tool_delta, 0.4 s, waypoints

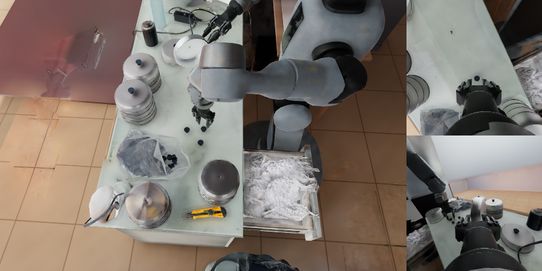R 8 844 887, -68 33 -65, -64 17 75, 43. L -3 1015 572, 0 100 1, 86 0 -51, 38. Camera 1059, 0 89 46, 100 0 0

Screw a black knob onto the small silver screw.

R499501500500500479457 L499500500500499478502
